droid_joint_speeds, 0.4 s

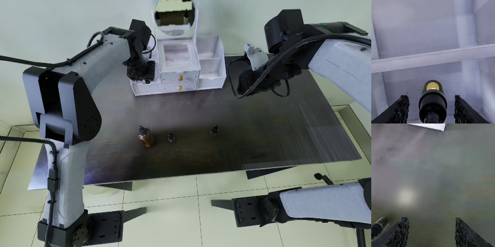R joints 4 92 80 -58 -3 -8, 363 -246 170, 34 7 -94, 21 -98 0, 44. L joints -19 142 128 -56 -5 -13, 535 105 59, 34 -4 -94, -11 -99 0, 42. Camera 55 1 568, 44 -8 -90, -9 -99 4

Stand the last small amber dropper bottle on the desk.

[0.00, 0.00, 0.00, 0.00, 0.00, 0.00, 0.53, 0.00, -0.02, -0.03, 0.03, 0.00, 0.00, 0.77]
